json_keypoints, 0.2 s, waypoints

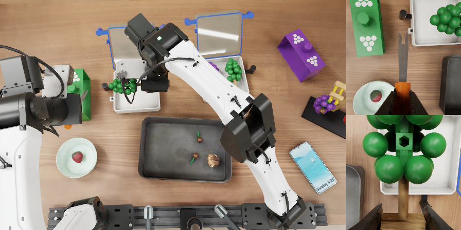R 363 101 137, 2 24 -97, 100 4 3, 36. L 261 275 231, 36 -12 -93, -2 -99 12, 15. Camera 28 34 902, 30 0 -95, -2 -100 -1
{"right": {"points": [360.3, 72.2, 253.3, 335.2, 99.8, 135.9, 391.1, 101.9, 137.8]}, "left": {"points": [217.4, 289.1, 342.2, 260.5, 257.8, 233.3, 261.0, 292.1, 229.1]}}

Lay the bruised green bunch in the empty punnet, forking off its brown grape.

{"right": {"points": [361.9, 77.9, 222.9, 335.5, 101.5, 105.1, 389.6, 103.6, 105.8]}, "left": {"points": [217.6, 289.1, 342.3, 260.6, 265.0, 232.4, 260.9, 284.9, 230.0]}}
